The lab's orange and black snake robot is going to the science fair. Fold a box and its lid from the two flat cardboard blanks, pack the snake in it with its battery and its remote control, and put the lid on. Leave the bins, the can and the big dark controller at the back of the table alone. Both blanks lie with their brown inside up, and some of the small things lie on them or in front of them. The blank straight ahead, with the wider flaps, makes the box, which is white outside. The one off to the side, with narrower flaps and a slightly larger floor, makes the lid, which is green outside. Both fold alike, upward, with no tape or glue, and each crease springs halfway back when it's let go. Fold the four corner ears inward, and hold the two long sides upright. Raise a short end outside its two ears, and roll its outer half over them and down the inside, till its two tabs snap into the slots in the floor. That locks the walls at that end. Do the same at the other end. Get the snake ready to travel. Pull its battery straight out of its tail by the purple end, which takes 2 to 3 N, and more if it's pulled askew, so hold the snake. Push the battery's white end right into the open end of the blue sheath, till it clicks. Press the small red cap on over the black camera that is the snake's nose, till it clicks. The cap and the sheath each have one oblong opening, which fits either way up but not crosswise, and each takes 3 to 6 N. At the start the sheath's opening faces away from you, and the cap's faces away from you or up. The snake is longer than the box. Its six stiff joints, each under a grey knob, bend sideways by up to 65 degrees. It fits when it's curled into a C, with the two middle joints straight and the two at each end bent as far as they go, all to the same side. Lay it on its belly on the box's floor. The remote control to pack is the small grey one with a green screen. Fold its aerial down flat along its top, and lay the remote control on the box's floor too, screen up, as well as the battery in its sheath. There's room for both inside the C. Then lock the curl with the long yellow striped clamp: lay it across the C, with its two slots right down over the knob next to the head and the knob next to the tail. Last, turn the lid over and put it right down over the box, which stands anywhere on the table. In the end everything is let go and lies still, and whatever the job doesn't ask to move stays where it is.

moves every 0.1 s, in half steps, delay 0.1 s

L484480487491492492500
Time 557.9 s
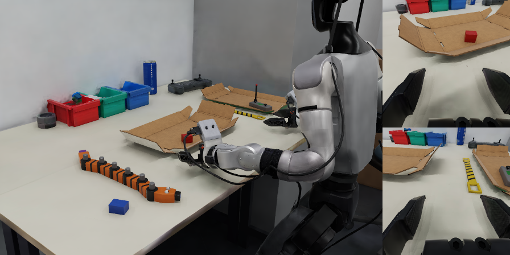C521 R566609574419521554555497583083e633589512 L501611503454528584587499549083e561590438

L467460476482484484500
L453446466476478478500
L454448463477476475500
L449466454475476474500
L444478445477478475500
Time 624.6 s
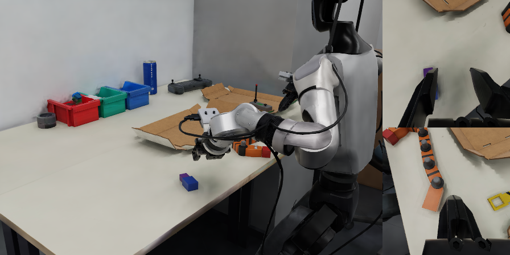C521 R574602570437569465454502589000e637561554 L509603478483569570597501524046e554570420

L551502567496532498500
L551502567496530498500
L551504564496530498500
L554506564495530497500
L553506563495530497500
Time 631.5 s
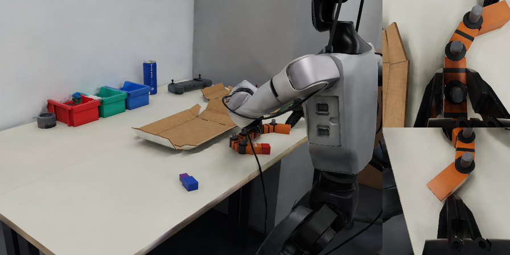C521 R578615559438571467454502589000e641565548 L554616552542576549577498436028e531575484

R483492430 L494502500
R480492433 L496502498
R478494443
R477498451
R477500460
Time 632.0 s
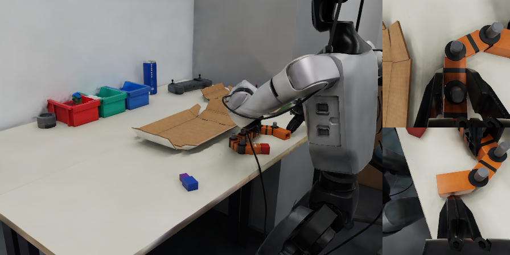C521 R575614547437571468455500589000e645563545 L553616552541577549578499437028e531575484

R475500461
R483500470
R491500476
R509490489 L503500500500502500523
R526482499 L503500500500502500523
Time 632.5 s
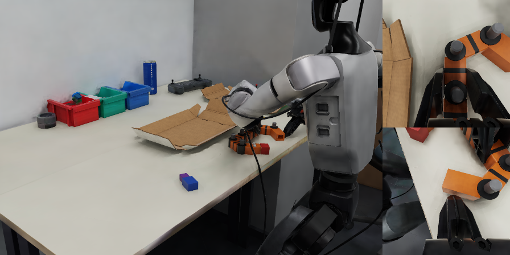C521 R572615543438571467454501589000e644564546 L552616552541577549578499438029e530575484

R521470500 L496470493500502500519
R504462502 L494436490
R493470495 L496442493
R496472493 L492454478
R498470491 L475462461502502499500
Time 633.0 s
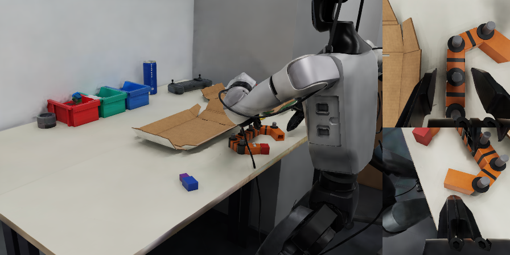C521 R575609545437570467454500589000e647559545 L549610548539579548579499438050e527572481

R499476490 L480468470
R498474491 L486472468500504497500
R499472493 L474472457
R499476493 L475476464
R488474510497504503500 L498482486503504497505
